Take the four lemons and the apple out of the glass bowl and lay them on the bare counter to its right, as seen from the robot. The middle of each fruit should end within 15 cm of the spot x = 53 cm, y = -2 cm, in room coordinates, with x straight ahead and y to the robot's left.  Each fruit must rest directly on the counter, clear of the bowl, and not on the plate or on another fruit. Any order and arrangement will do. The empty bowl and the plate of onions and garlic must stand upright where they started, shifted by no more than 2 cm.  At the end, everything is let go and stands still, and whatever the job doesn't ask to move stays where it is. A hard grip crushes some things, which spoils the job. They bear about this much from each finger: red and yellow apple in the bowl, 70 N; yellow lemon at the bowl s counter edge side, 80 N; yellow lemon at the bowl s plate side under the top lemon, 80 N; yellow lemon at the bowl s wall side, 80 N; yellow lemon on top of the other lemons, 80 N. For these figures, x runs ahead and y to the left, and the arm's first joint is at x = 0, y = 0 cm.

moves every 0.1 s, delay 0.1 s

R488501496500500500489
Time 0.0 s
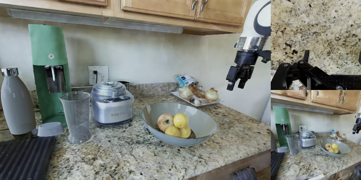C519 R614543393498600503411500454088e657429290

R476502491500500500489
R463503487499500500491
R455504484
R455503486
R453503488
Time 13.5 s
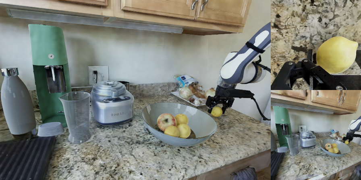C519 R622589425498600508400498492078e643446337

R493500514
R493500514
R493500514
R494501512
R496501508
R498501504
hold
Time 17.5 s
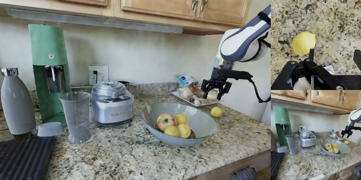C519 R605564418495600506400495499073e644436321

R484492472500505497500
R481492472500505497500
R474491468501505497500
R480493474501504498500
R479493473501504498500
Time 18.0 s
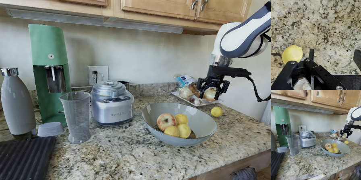C519 R595561408497600505400496505073e644434315

R479494472501505498500
R474494470501505498500
R480495475501504498500
R479496474501504498500
R478497474501505498500
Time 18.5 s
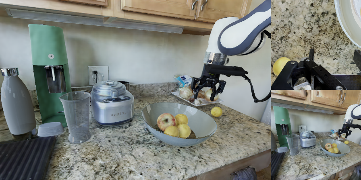C519 R583558398497600503401496510073e643433311

R473497470500505498500
R480498476501504498500
R478498476501504498500
R477498476501505498500
R472498473501506498500
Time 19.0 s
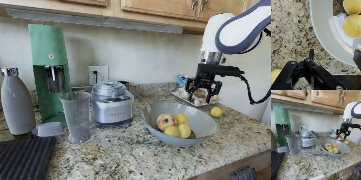C519 R573558389497600502401497515073e642433309

R478498480501504498500
R476499480501504498500
R473499480501505498500
R468501477501506498500
R474502482501504498500
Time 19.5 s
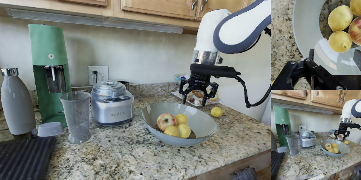C519 R562557378498600501402497521073e640433308

R472505482500504498500
R471507482500505497500
R469508482500506497500
R476507488501504498500
R478508491501504498500
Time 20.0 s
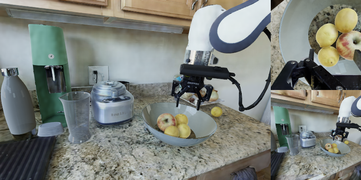C519 R553557370498600500403498526073e637434307

R481508493500504498500
R481508493500504498500
R482508493500504498500
R487507496501503498500
R489507498501502499500
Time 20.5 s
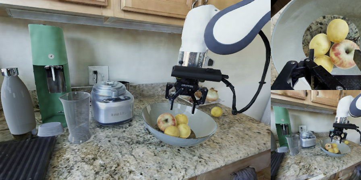C519 R546559366499600499405499530073e634435309

R490507499
R490507498501502499500
R488507497501502499500
R490506498
R490506499502502499500
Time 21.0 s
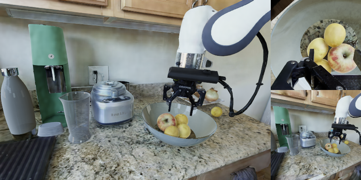C519 R544559364499600498405500531073e633435309

R490506499502502499500
R492506500
R493506501
R495505503
R495505504
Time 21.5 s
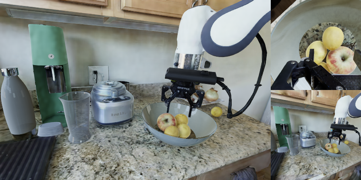C519 R543560362499600498405500533073e632436310

R495505504
R495505504
R496505503
R496505503
R496504503
R496503503
R496503503
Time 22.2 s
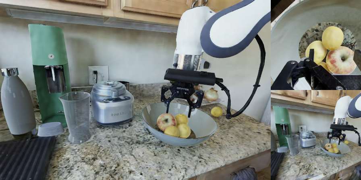C519 R542560363499600499406500533073e632436310

R497503502
R497503502
R497503502
R497503502
R497503502
R497503502
R497503502
R498502502
R499501503
R499501502
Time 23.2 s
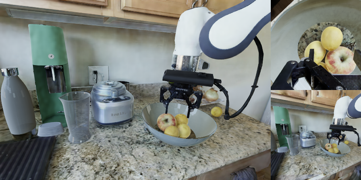C519 R542561363500600499406500533073e631437311

R500500502
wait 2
R496511501500502500500
R493523500500504500500
R493536499500506500500
R494543500500506500500
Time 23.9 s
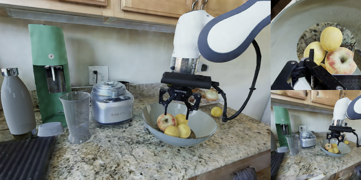C519 R541564363501600500406501535073e629438312

R496534501500505500500
R498530501500504501500
R498524502500504501500
R499521502500504501500
R499516501501503501500
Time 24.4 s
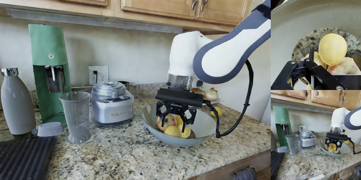C519 R540577363501600499409501541073e623442317

R499514501
R500512501
R500511501
R501509501
R501509501
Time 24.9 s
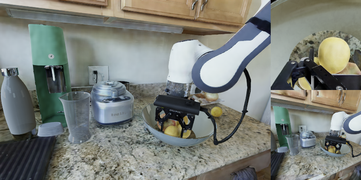C519 R539583363500600500410501543073e621444319

R501509501
R501508501
R501506501
R501504501
R500502501
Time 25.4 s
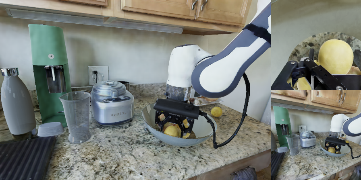C519 R539586363500600500410501543073e619445321

R500501501500500500460
R500500501500500500460
R500500501500500500460
R501499501500500500460
R501500500500500500460
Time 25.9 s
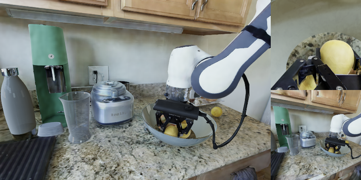C519 R539586363500600500410500543051e619446321

R501500500500500500460
R501500500500500500460
R501500500500500500460
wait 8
R501487500
R502474500
R507454503
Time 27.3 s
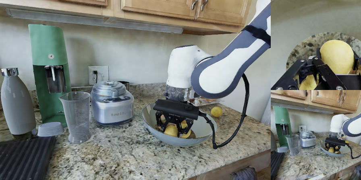C519 R539586363500600500410500543051e620445320

R513437505500498500490
R529429512499497500490
R543428516499495501490
R552443516498494501490
R556459513498494501490
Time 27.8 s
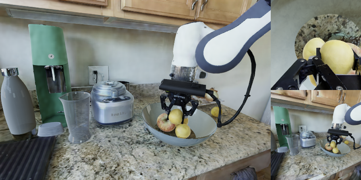C519 R546565370500600502409500541051e629438314

R555471510498494500490
R542481503498495500490
R540485503498496501490
R540486505497495501490
R545485508497495501490
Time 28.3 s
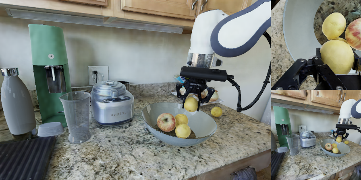C519 R562559377501600502407501537051e639433308

R538486506498496501490
R539487506498496501490
R541488506498495502490
R545489508498495502490
R538490506498496502490
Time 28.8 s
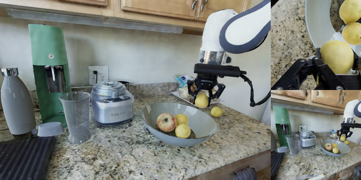C519 R576557383502600501406501533051e644432305

R538492506498496502490
R538493507498495502490
R542494509498494502490
R535494507498495502490
R536496507499496502490
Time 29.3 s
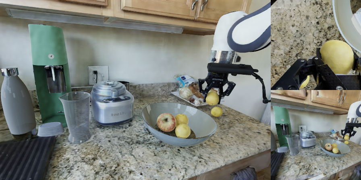C519 R589556389502600501405502530051e647431304

R537497508499495502490
R541499510499495502490
R533498508499495503490
R534500510500495503490
R534502511500495503490
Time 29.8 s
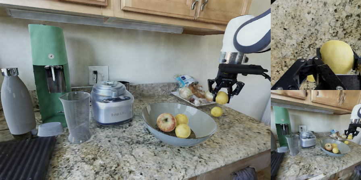C519 R603557394503600499404503527051e650431304

R538504514500495503490
R531503511500496503490
R531508512500495503490
R531512513501495503490
R534516516500495503490
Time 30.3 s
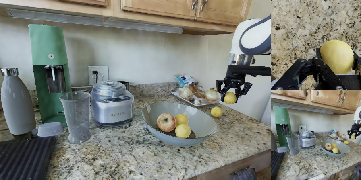C519 R617559400502600499403502523051e651431306

R527514513500496502490
R526519513500496502490
R525523514500495503490
R527528516500495503490
R522524513500495503490
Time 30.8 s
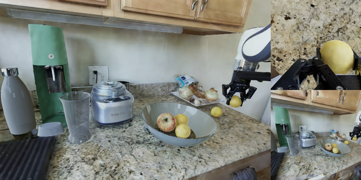C519 R630567405502600499402502519051e651433312

R518529511500495502490
R513531510501495502490
R510533510501495502490
R507526508500496502490
R505523506500497502490
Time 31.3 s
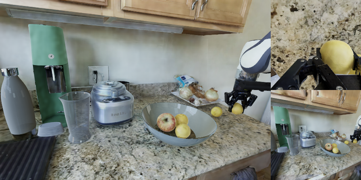C519 R636578407502600499401502515051e649435320

R502518506500498503490
R500516507501499503490
R499514507501499503490
R499511506
R498509506
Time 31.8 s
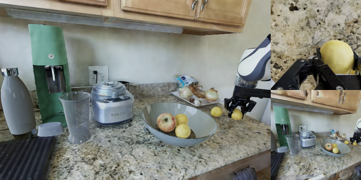C519 R638585408502600499401502514051e647438326

R498508506
R497508506
R497506505
R497505505
R497504505
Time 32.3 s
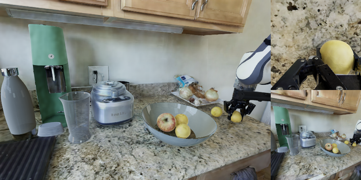C519 R638589408502600499401502514051e646439328

R497502505501498502520
R497501505501498502520
R497500505501499503520
R497499505500499503515
R497499504500499502505
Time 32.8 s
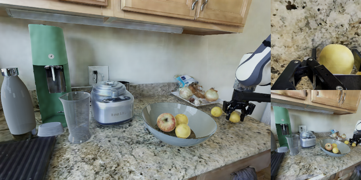C519 R638589408502600500401502514071e645440329

R497500503
R497500503
R497500502
R497500502
R497500502
R497500502
R497500502
R498500502
hold
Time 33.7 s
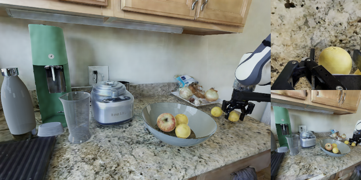C519 R637589409502600500401502514071e646440329

hold
hold
hold
hold
hold
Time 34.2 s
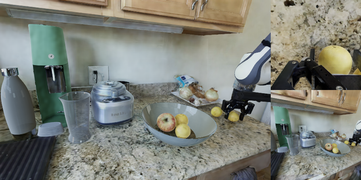C519 R637589409501600500401501513071e646440329

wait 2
R499487499
R499474499
R493455496500498500500
R488439492501496500500
R475434483501493500511
R464435475501491499511
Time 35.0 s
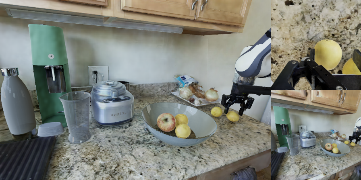C519 R634580410499600498401499510072e648437324

R459449471501492498510
R459463469502493498500
R463475469502494497500
R478486475501496497500
R479489476501497497500
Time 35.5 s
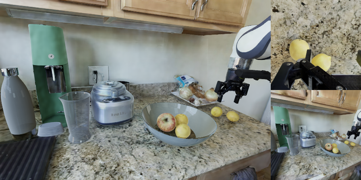C519 R617563403498600498400498498082e650432310

R476490476502497497500
R470489474502496497500
R477490478502497497500
R476491478502497497500
R475492478502496497500
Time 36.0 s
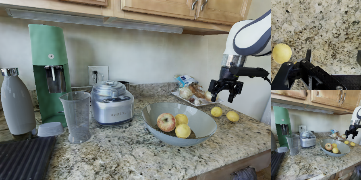C519 R604560396498600498400498492082e649431306

R470492476502495497500
R477493480502497497500
R475493481502497498500
R473493482502497498500
R467494480502496498500
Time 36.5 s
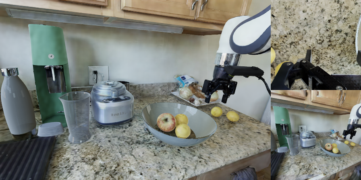C519 R591559389498600498401498483082e648431304

R474494484502497498500
R472496484502497498500
R470498484502497497500
R464499482502496497500
R472500487502498497500
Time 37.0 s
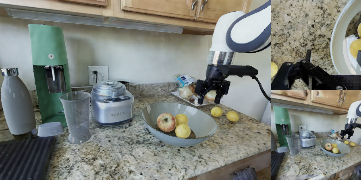C519 R578557381498600498403498476082e645431304

R470503488502497497500
R470505488502496497500
R468505488502496497500
R477505492502497497500
R480505494502497497500
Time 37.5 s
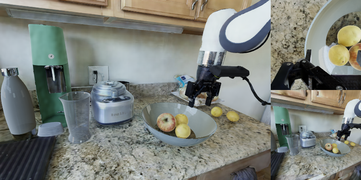C519 R567558375498600498405497470082e642432305

R483505496502497497500
R484505496502497497500
R485505496502498498500
R490503499503499498500
R492503500503499498500
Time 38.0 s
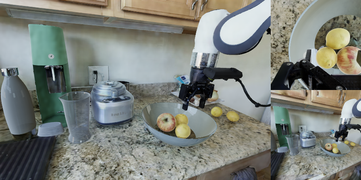C519 R560559372498600497407497464082e639433307

R493503500503499498500
R492504500503499498500
R491504499503499498500
R493504501503500498500
R494504501503500498500
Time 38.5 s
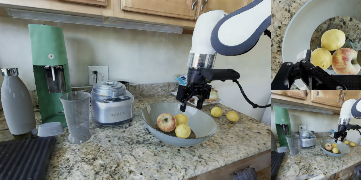C519 R558560371498600497408497462082e638434307

R494504501503500498500
R495503502503500498500
R497502502503501498500
R498502503504501498500
R499501503504501498500
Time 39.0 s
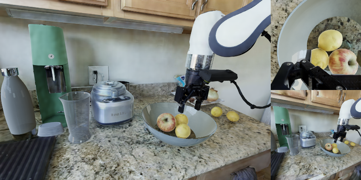C519 R556561370499600497408497461082e637434308

R500501503503501498500
R499501503503502498500
R500501503503502498500
R500501503503502498500
R500501503503502498500
R500501503503502498500
R500501503503502498500
R500501502503501499500
